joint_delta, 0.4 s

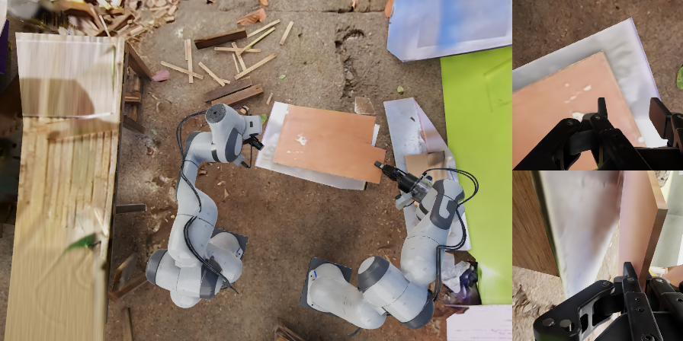R joints -6 12 -21 -128 75 102 -54, 550 -285 462, 37 85 -38, 8 37 92, 8. L joints -8 -12 12 -125 -18 111 32, 486 220 549, -1 -32 -95, 40 87 -29, 45. Camera 287 88 1794, 7 8 -99, 28 -96 -6

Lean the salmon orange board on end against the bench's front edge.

R552318532463421616648492 L505397538501522397661499
